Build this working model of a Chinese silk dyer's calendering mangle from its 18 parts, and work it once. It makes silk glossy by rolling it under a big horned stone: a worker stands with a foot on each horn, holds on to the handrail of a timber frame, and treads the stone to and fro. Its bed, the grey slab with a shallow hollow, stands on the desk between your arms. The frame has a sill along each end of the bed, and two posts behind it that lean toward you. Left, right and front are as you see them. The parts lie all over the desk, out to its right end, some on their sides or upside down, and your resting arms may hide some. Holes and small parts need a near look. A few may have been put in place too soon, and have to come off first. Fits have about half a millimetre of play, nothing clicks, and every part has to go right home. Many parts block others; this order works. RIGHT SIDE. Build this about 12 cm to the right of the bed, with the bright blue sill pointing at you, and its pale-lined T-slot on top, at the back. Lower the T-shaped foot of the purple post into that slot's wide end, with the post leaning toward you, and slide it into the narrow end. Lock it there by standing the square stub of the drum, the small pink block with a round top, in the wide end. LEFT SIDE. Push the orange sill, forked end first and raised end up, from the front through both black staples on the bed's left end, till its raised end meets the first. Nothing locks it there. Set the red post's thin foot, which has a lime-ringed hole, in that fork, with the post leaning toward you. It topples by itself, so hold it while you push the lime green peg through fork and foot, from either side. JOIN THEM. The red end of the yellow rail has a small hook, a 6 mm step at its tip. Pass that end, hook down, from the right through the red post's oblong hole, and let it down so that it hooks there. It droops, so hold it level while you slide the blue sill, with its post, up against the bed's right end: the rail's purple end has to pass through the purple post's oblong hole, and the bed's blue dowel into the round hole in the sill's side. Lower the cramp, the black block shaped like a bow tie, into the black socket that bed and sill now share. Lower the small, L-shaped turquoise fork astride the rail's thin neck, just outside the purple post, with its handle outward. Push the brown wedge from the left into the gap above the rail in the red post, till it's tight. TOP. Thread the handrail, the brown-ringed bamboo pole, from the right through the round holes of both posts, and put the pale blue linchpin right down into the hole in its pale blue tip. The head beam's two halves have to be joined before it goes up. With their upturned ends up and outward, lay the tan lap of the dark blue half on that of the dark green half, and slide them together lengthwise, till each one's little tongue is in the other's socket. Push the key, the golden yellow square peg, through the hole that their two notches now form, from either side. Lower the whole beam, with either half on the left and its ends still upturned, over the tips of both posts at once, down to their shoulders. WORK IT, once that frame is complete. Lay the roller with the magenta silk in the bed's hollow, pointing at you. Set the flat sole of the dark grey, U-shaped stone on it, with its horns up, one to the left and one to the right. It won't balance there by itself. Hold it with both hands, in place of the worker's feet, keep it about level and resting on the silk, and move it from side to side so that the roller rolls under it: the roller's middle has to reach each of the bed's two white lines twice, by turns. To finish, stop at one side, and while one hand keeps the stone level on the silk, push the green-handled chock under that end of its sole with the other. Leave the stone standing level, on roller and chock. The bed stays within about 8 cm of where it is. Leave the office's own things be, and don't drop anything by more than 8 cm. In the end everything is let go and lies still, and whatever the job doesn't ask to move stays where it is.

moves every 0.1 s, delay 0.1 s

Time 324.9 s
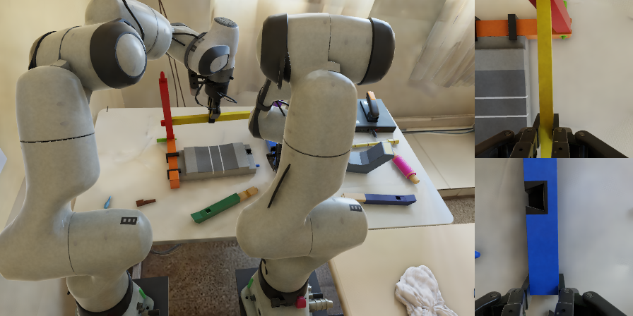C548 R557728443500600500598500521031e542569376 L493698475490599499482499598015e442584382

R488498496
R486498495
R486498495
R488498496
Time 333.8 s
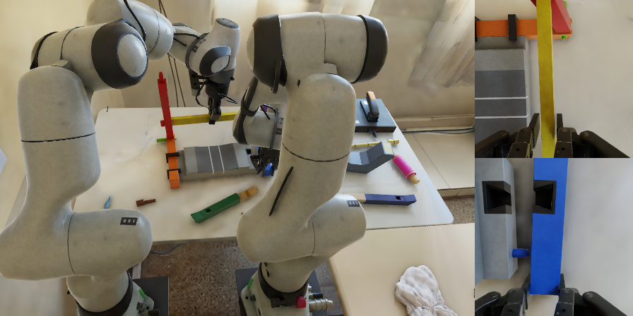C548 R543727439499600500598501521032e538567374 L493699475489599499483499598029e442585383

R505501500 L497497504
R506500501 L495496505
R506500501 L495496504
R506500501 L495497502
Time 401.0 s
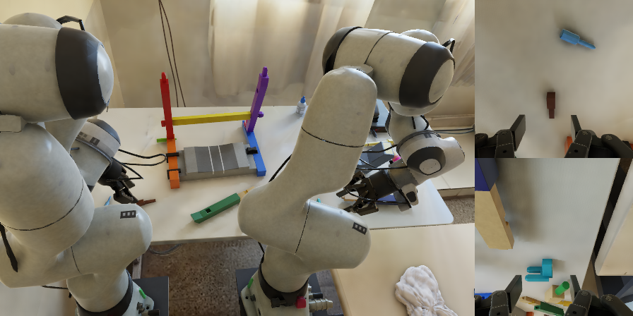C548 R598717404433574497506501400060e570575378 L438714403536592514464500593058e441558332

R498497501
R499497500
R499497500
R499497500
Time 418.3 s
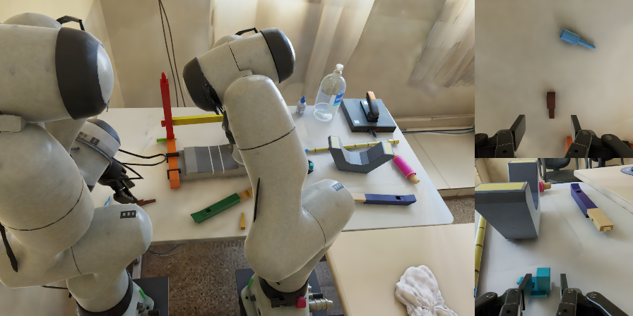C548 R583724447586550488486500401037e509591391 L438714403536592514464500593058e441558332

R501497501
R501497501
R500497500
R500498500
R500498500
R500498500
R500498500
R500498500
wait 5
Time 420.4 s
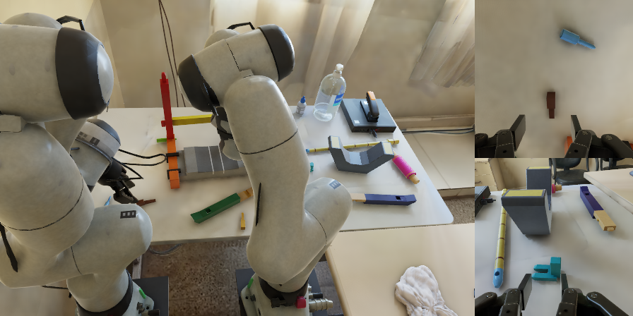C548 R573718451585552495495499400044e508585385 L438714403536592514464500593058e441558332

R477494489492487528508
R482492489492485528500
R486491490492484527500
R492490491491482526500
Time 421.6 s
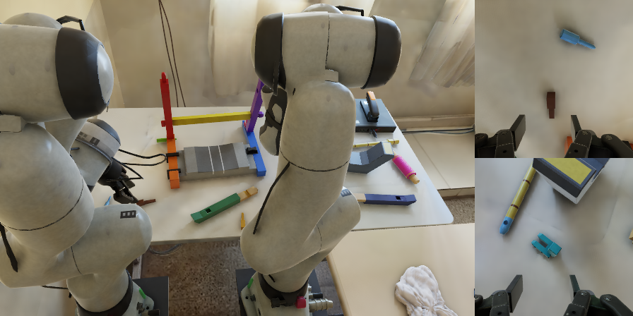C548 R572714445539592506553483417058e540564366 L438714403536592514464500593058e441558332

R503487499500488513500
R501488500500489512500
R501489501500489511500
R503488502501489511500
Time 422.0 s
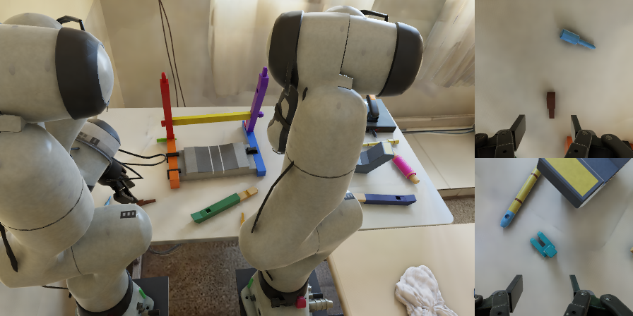C548 R575712443528596507565486426058e544562362 L438714403536592514464500593058e441558332

R502489503502492509500
R502488503502492509500
R502488503503492509500
R501488503503493508500
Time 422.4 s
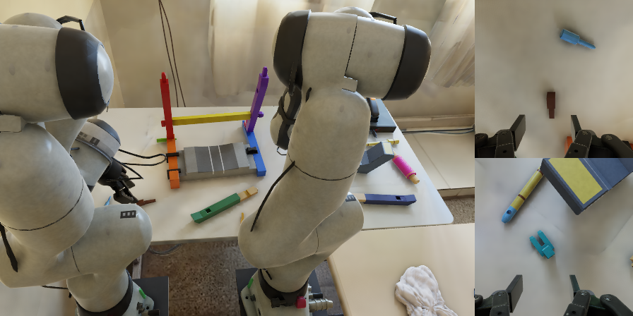C548 R577711442521597507573489432058e546562361 L438714403536592514464500593058e441558332

R500489504504496506500
R499490505504498505500
R497490506504499504500
R497491506504500504500
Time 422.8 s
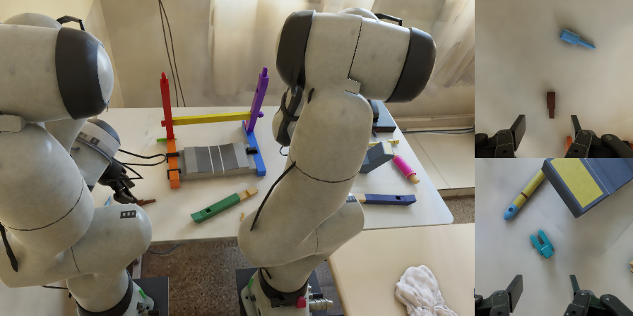C548 R577711442518598508576491436058e547561359 L438714403536592514464500593058e441558332

R498491506504500504500
R499492504503500503500
R500494502
R500496501
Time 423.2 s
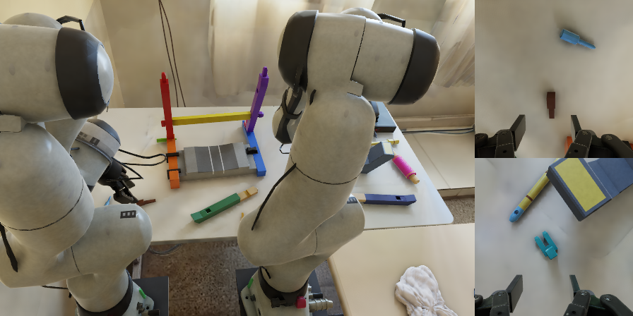C548 R577709443515598511577495436058e548561358 L438714403536592514464500593058e441558332

hold
hold
R499502500
R500502500
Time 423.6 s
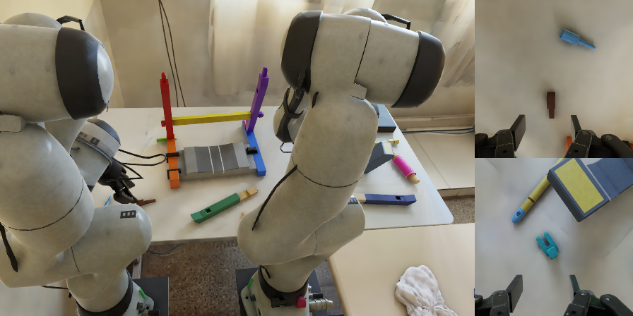C548 R577708443514598512577497436058e548561357 L438714403536592514464500593058e441558332

R501502500
R501502500
R501502500
R501502500
R501502501
R501502501
R501502501
R501502501
R501502501
R501502501
R501502501
R501502501
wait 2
R503499501500497502500
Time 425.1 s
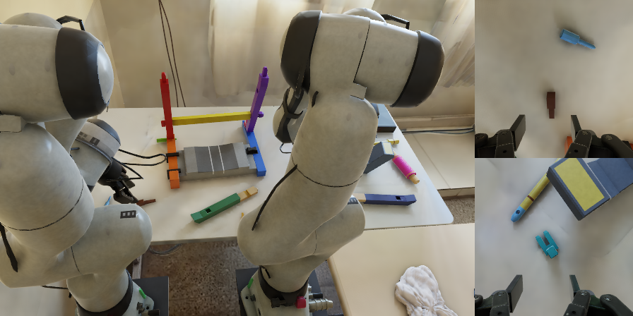C548 R577708443514598511577496436058e548561357 L438714403536592514464500593058e441558332

R506497500500493504500
R508495500500489506500
R511494499500488506500
R513493498501487506500
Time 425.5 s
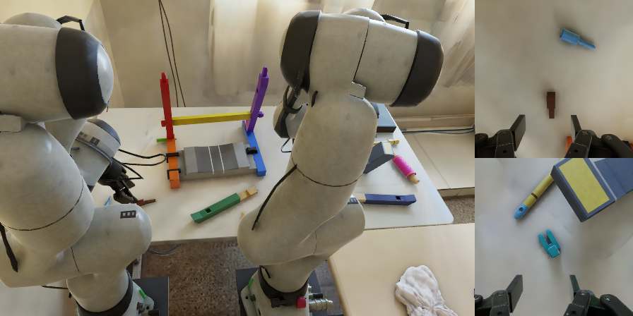C548 R577708443509599512581500441058e548561357 L438714403536592514464500593058e441558332

R513492496501487506500
R512493496502487505500
R510494496503487504500
R509494497504487504500
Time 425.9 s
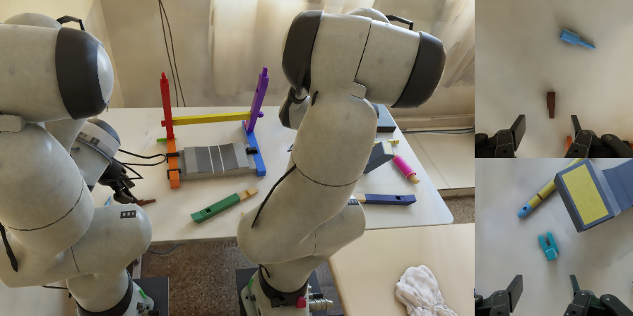C548 R580708442502599514588505452058e549561357 L438714403536592514464500593058e441558332

R508494497505487504500
R507496497507488501500
R507498498509489499500
R506500498510490497500
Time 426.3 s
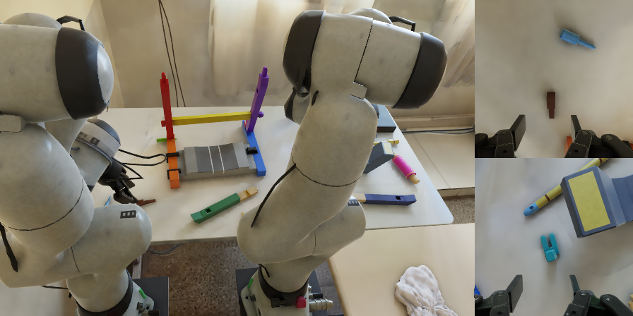C548 R582708442497598519593510464058e549561357 L438714403536592514464500593058e441558332

R504502496510490496500
R501504497509491495500
R500504498508493494500
R500505499507494494500
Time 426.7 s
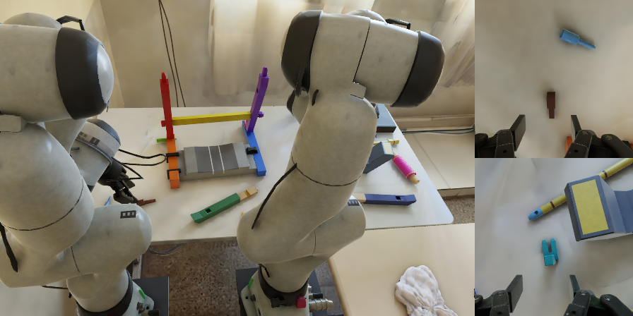C548 R583708442497596529595512473058e548561357 L438714403536592514464500593058e441558332

R501505499506494493500
R502505500506494493500
R504504503507495493500
R505503505507495493500
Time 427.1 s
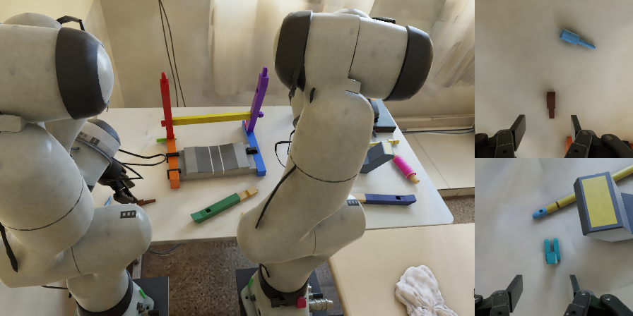C548 R581710441499593536597509478058e546562360 L438714403536592514464500593058e441558332

R507503506507495493500
R509503506506496493500
R510502505506496493500
R510502505506496493500
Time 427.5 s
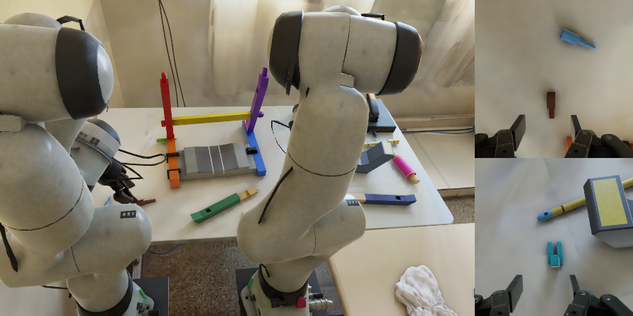C548 R580712441503590543598505483058e544563364 L438714403536592514464500593058e441558332

R510502505507496493500
R511501504505497495500
R510499504504498497500
R507498504
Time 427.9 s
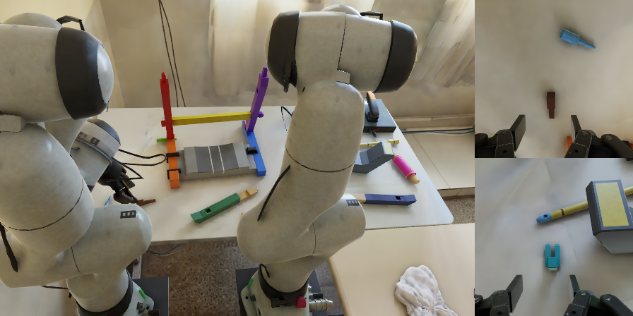C548 R581713441506588548599500487058e544564366 L438714403536592514464500593058e441558332

R504498504
R504498504
R504498504
R505498503
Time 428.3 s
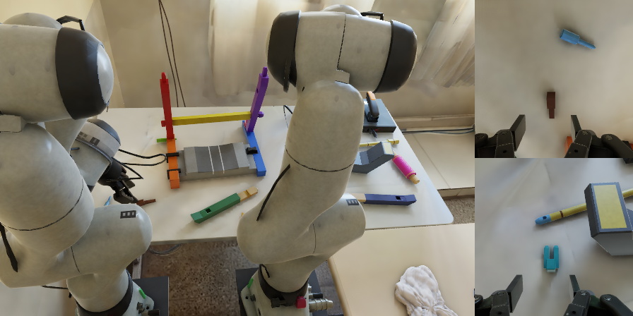C548 R581713442506587549599500487058e544564366 L438714403536592514464500593058e441558332

R504499501
R502500500
hold
hold
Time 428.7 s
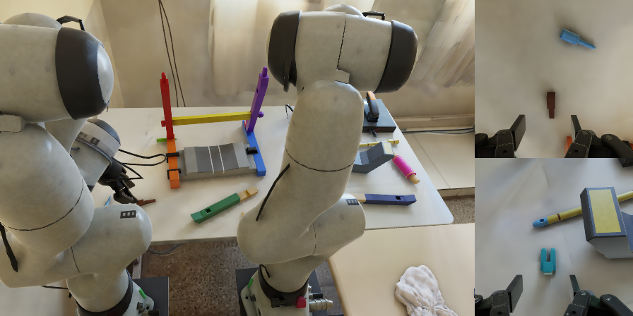C548 R583713442507587549599499487058e544564367 L438714403536592514464500593058e441558332

hold
R500509505499500501500
R501517510499500502500
R502522512498500503500
R504522510497501502500
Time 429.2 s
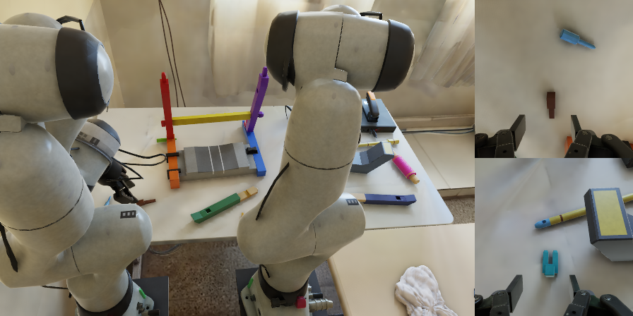C548 R582714444506586550599500489058e544565369 L438714403536592514464500593058e441558332

R505521508497501502500
R504518507497501502500
R502515507
R501512506
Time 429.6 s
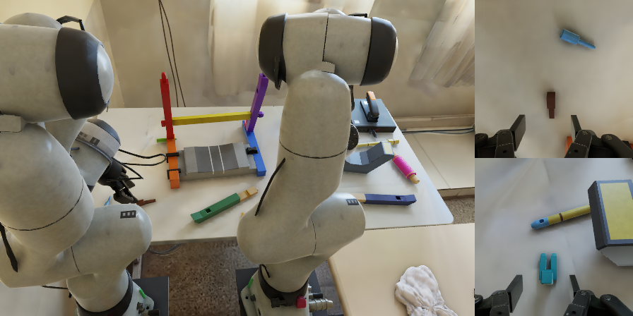C548 R583720447505587549599500489058e542569376 L438714403536592514464500593058e441558332

R500511505
R499507503
R499507503
R499508503
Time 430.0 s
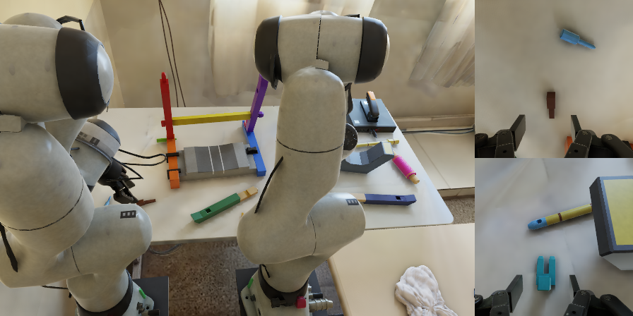C548 R584722448505587548599500489058e540571380 L438714403536592514464500593058e441558332

R498507503
R498506501
R498504500
R498503500
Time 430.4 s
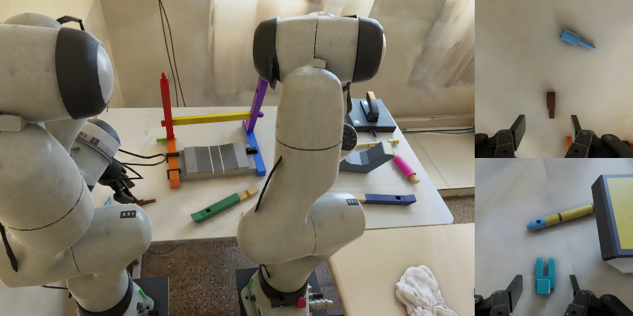C548 R584724449505587548599500489058e540572381 L438714403536592514464500593058e441558332

R497502500
R497501500
R498501499
hold
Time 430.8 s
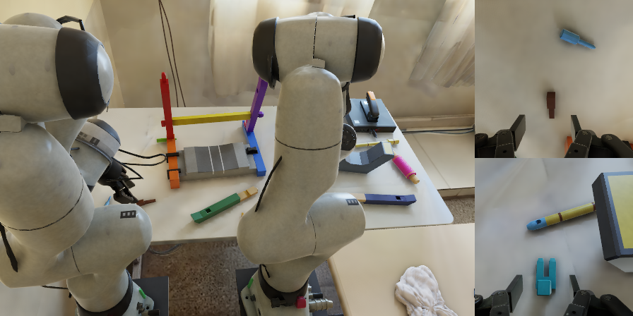C548 R583724449505587548599501488058e540572382 L438714403536592514464500593058e441558332

R501501498
R502500498
R502500498
hold
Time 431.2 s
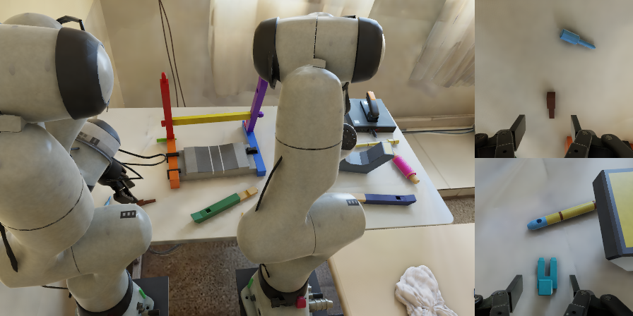C548 R583725449504588548599502487058e540572382 L438714403536592514464500593058e441558332

hold
hold
hold
hold
R499500500500500500460
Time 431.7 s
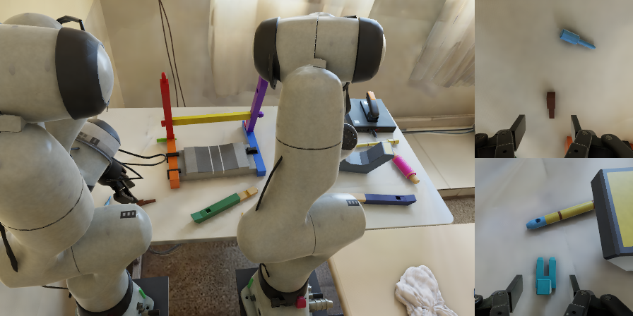C548 R584725449504588548599502488058e540572382 L438714403536592514464500593058e441558332

R499499500500500500460
R499499500500500500460
R499499500500500500460
R499499500500500500475
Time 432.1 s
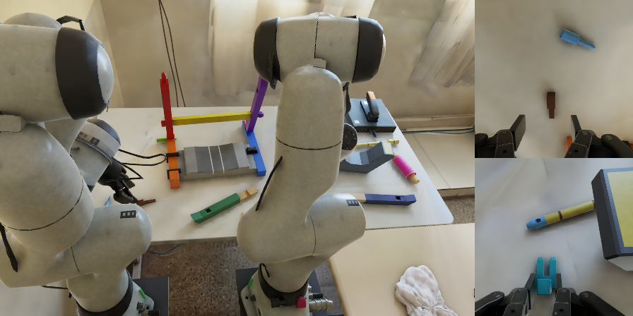C548 R584725449504588548599502488021e540572382 L438714403536592514464500593058e441558332

R499499500500500499485
R499499499500500499486
R499499499500500499486
R499500499500500499486
R499500499
R500500500
R500500500
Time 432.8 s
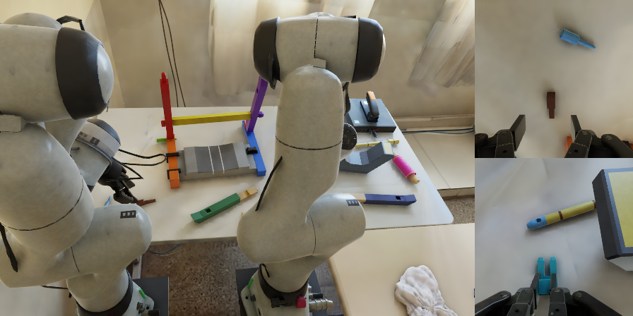C548 R583725449504588547599502488014e540572382 L438714403536592514464500593058e441558332

hold
hold
hold
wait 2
R502500499
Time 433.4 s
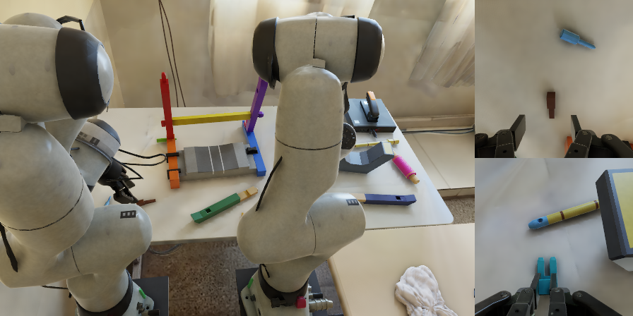C548 R583725449504588547599502488014e540572382 L438714403536592514464500593058e441558332

hold
hold
hold
hold
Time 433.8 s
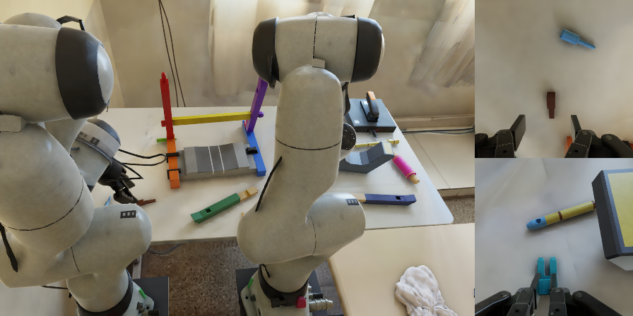C548 R583724449505588547599501487014e540572382 L438714403536592514464500593058e441558332

hold
R500497500
R500493500
R498486501500500502490
R497479503499501503490
R495471504499501505490
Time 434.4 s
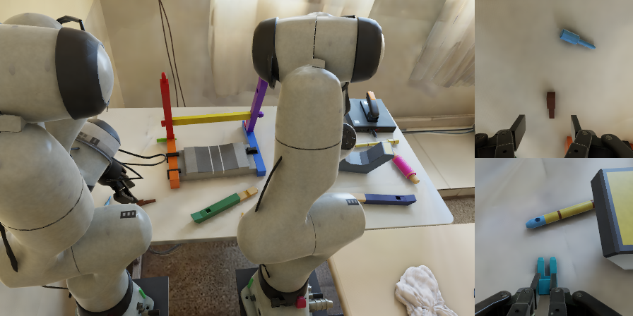C548 R584724449505588547599501488014e540572381 L438714403536592514464500593058e441558332

R492465506500502506490
R489466506500503507490
R487471505499504509490
R487476504499504510490
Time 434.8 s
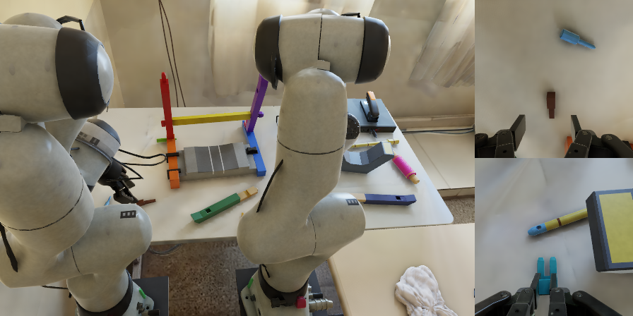C548 R583719451503589545599504486014e541570378 L438714403536592514464500593058e441558332

R488479504498505510490
R489481504498505509490
R489481505498505510490
R487481506498505511490
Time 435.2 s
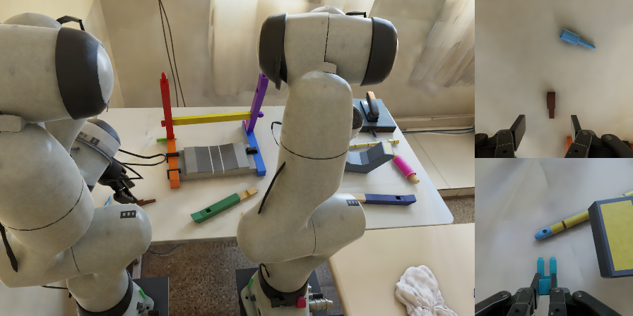C548 R581716452499591541598510481014e542568375 L438714403536592514464500593058e441558332

R485480507497505513490
R484479507497506514490
R484479507497506514490
R482476509494509517490
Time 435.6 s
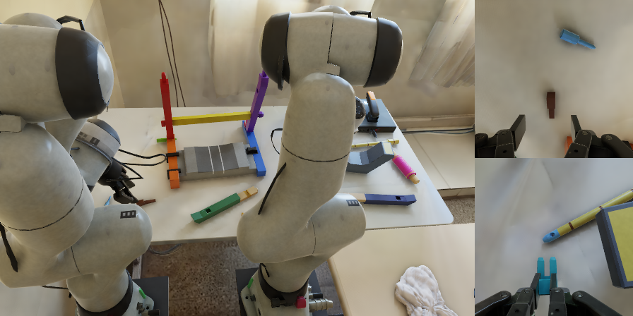C548 R578715454492592537595518475014e543567373 L438714403536592514464500593058e441558332

R479474512492511519490
R477471516490513521490
R477470518489513521490
R478470519487513521490
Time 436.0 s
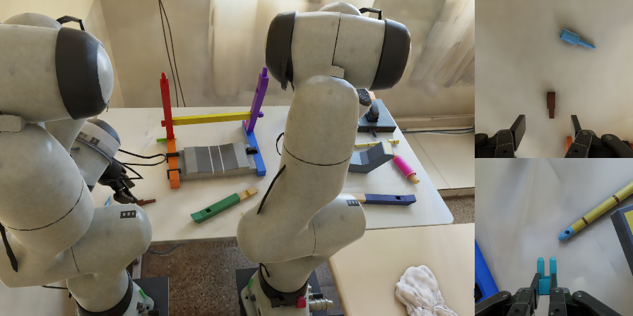C548 R572710458479593531587532463014e544566370 L438714403536592514464500593058e441558332

R479472518486513520490
R481474518484513519490
R483477517482512517490
R486481516480512516490
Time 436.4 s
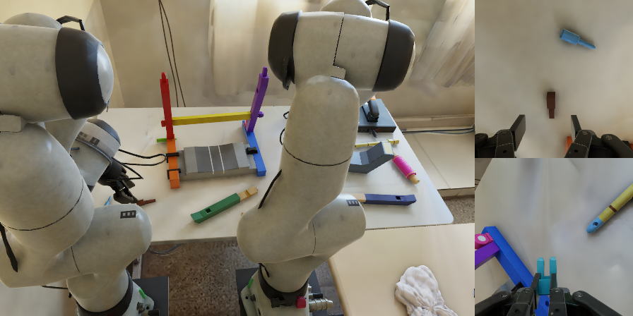C548 R564702463461589524573546448014e545566370 L438714403536592514464500593058e441558332

R488485516479512515490
R490489516477511514490
R491490515476511514490
R491491515475510513490
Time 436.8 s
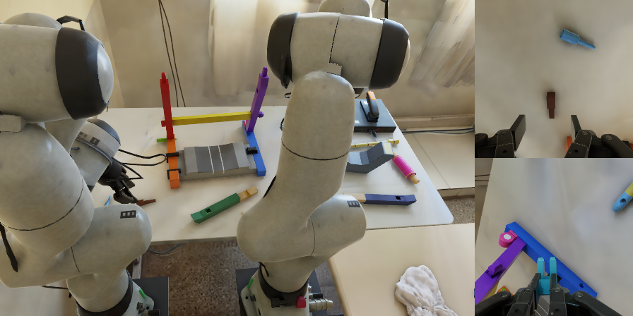C548 R557695469447583516556549433014e545568374 L438714403536592514464500593058e441558332

R491490516475510513490
R490490517475510513490
R489489518475510513490
R487489519474510513490
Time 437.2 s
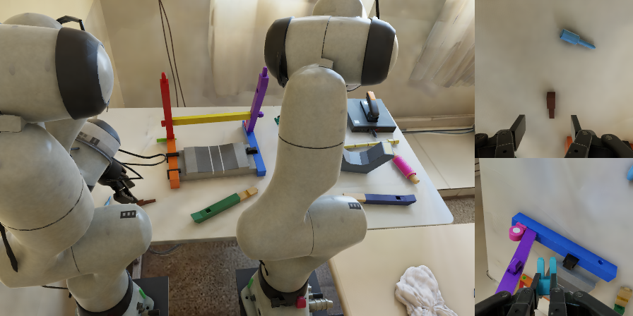C548 R551691473435576504543541420014e545573383 L438714403536592514464500593058e441558332

R486488521474510513490
R486488521473510513490
R487488521473510513490
R487487520473509513490
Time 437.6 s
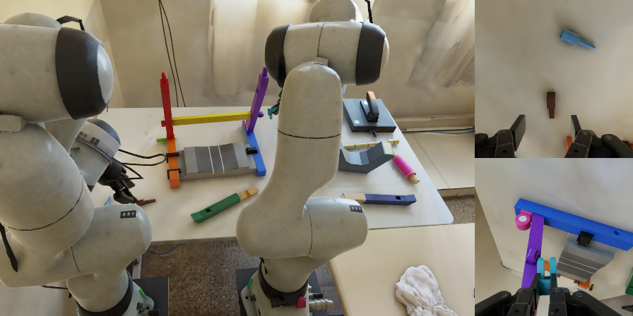C548 R545686478425566494531527409014e547580391 L438714403536592514464500593058e441558332

R488487520472508513490
R492494515477506509490
R496500511483504505490
R498505506487503503490
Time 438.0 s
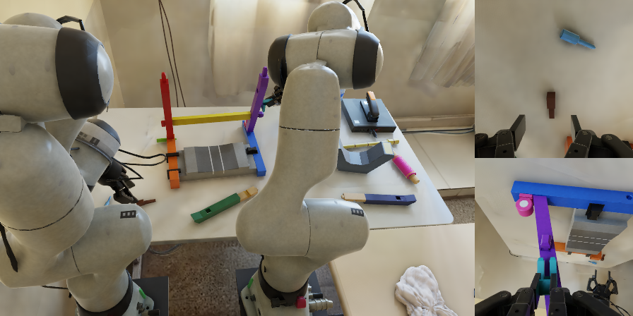C548 R540682483417554487522511403014e550587398 L438714403536592514464500593058e441558332

R497504503489502502490
R497503502490502502490
R499502502491502502490
R502500501492502502490
